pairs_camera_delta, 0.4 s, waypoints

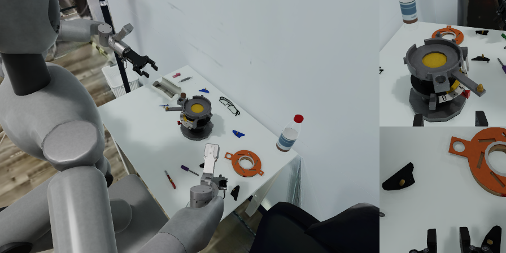R 96 186 851, 26 -7 96, 97 1 -26, 22. L -169 -238 999, 79 61 -9, -56 65 -52, 50. Camera 878, 0 -63 -78

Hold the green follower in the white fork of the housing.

R: position x=-30 y=+40 z=-6 rotation rx=-1.0 ry=-2.3 rz=-3.8 grip=+1 | L: position x=+0 y=+0 z=+0 rotation rx=-0.2 ry=+0.3 rz=-0.1 grip=-1
